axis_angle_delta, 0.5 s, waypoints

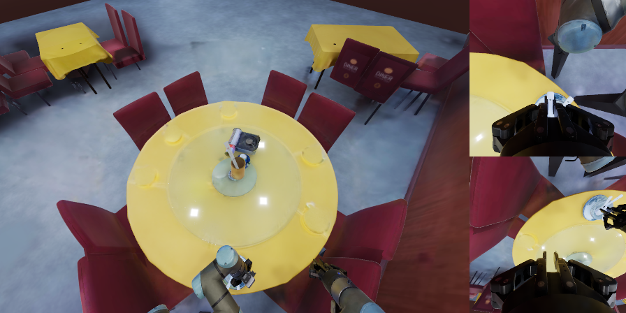R 369 -303 407, 46 1 -89, -1 100 0, 19. L 308 -30 169, -20 -29 -94, -78 63 -3, 11. Camera 312 24 1224, 55 3 -83, 5 -100 0

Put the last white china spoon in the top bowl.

right gripper: 2.0
left position: -1.6 0.5 0.0; rotation: -0.08 0.51 0.86 4.1; gripper: 0.0
